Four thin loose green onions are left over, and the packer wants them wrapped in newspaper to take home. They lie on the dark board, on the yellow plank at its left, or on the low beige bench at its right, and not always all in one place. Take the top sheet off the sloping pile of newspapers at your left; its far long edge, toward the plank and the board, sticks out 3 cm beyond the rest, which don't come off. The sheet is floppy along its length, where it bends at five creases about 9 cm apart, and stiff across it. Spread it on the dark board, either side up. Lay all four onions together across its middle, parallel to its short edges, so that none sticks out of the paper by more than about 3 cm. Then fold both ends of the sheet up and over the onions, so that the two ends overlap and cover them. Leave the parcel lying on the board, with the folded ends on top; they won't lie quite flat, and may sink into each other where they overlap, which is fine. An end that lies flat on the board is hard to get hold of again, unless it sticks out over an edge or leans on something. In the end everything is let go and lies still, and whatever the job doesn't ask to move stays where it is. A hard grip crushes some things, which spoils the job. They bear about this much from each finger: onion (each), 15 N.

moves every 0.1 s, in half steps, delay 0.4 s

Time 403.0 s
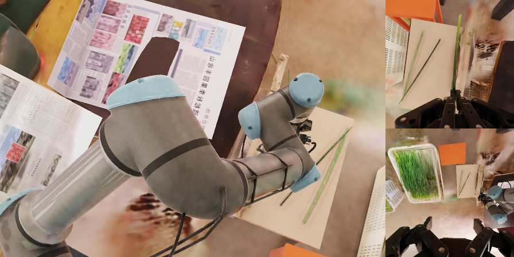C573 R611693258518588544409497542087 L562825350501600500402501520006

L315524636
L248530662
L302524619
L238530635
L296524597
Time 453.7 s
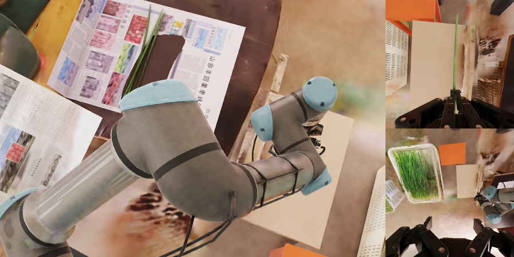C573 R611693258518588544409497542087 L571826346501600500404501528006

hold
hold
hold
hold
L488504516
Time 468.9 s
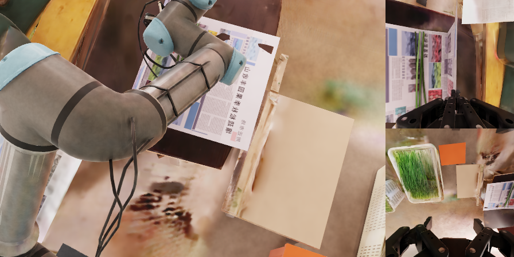C573 R611693258518588544409497542087 L475801406460591512413459526002

L532520488504500516498
L535524488505500519498
L538526487506500522498
L540528486506500522498
L538526487507500520498
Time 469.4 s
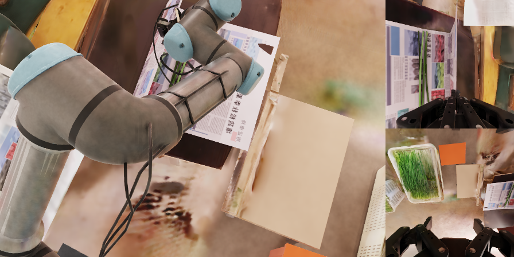C573 R611693258518588544409497542087 L481802404452586514417450525002

L535528488507500520498
L535530488506500522498
L534532489508500523498
L535534488507500525498
L535536488507500525498
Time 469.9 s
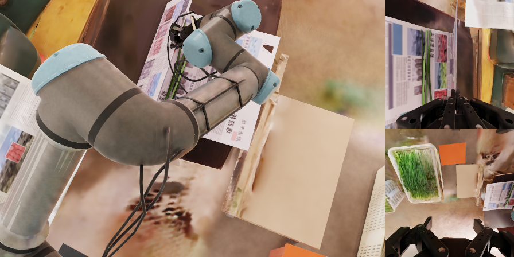C573 R611693258518588544409497542087 L486805402443581517423441523002

L529532489505500519498
L527534490507500520498
L527536490507500520498
L527540490506500522498
L527542490507500525498
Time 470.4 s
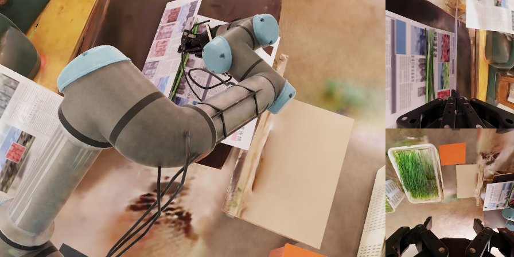C573 R611693258518588544409497542087 L492809401434573520430432521002

L527542490507500525498
L521536491505500519498
L518530492504500514523
L516524493502500508523
L520524493501500505537
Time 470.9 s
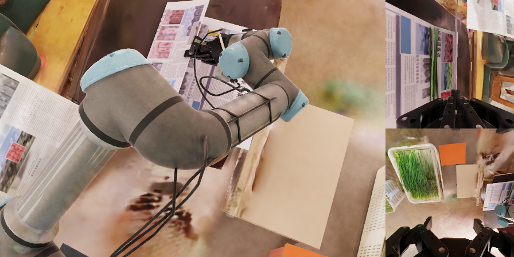C573 R611693258518588544409497542087 L496814400427565522438424518002

L524524491501500503537
L528524491501500503525
L529522489499500502513
L525520489
L525518489500500500505
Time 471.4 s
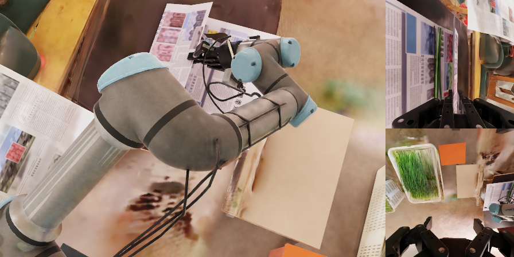C573 R611693258518588544409497542087 L499817399423559523443420517019

L522518490500500500505
L521518491500500500505
L519518490500500500505
L518516492
L517516491
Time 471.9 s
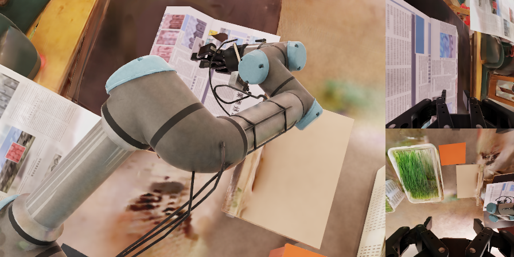C573 R611693258518588544409497542087 L503819398423559523443419517038

L514514492
L514514492
L511514493
L511512493
L510512494
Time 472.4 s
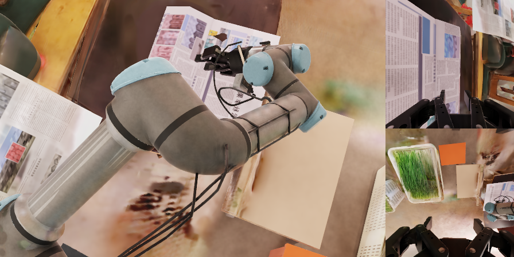C573 R611693258518588544409497542087 L506821397423559523443419517044

L508512493
L508512493
L507512495
L507510495
L507510495
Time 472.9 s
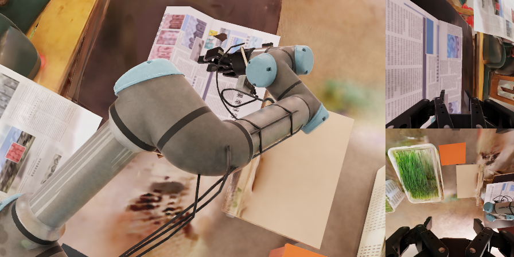C573 R611693258518588544409497542087 L508822396423559523443419517044

L506510494
L506510494
L506510494
L506510494
L507512495
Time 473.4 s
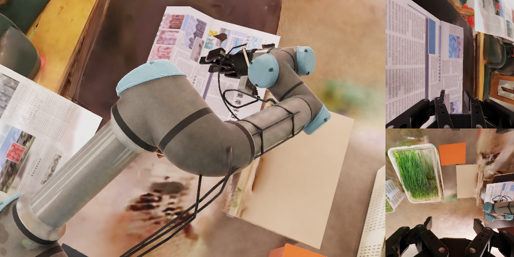C573 R611693258518588544409497542087 L509822396423559523443419517044

L506510494
L505510496
L503508495
L502508497
L500508496
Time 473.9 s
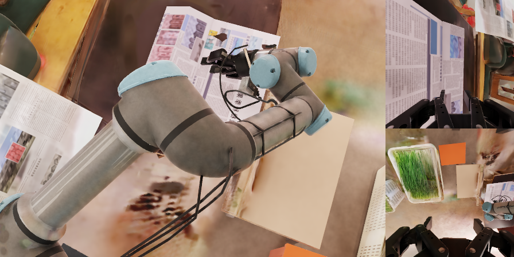C573 R611693258518588544409497542087 L510823396423559523443419517044

L499508497
L499508497
L499506497
hold
hold
hold
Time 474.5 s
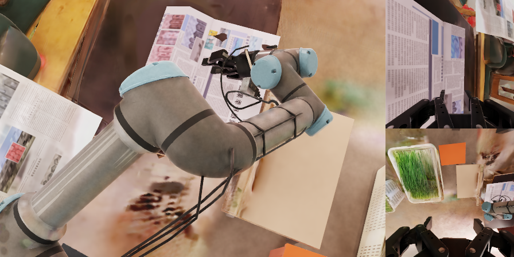C573 R611693258518588544409497542087 L511824395423559523443419517044

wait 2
L513500498
L547506490
L596514477
L648522459
L691528437
L716530414498500499500
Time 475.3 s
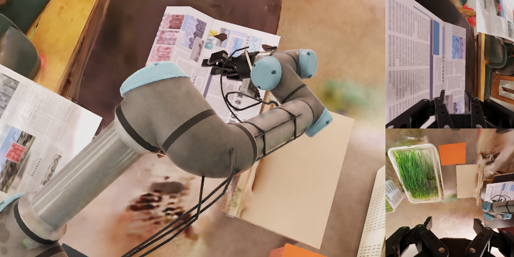C573 R611693258518588544409497542087 L511824395423559523443419517044

L721530397
L707526386
L675522388
L631516409
L585510436
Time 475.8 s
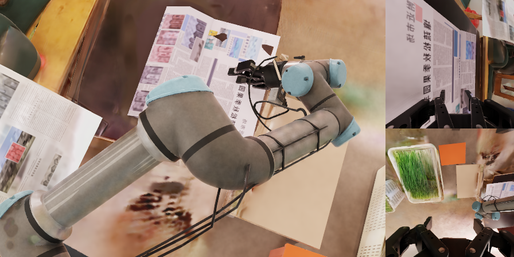C573 R611693258518588544409497542087 L533828388423559523443419517044

L550506462
L525502480
L512500491
L505498496
hold
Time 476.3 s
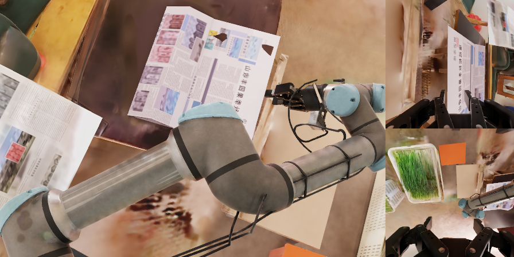C573 R611693258518588544409497542087 L557831374423560523443420517044

hold
hold
hold
hold
L491506504
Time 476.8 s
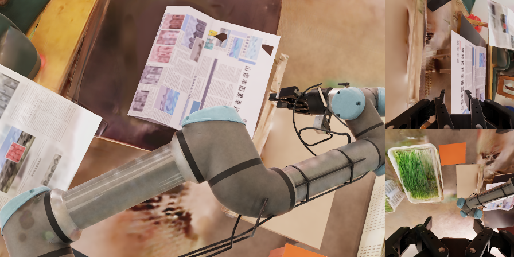C573 R611693258518588544409497542087 L560831372423559523443420517044

L480512507
L470518508
L465520512
L462520513500500500500
L460520514
L470514513
L468512512
L467510513
L465508512
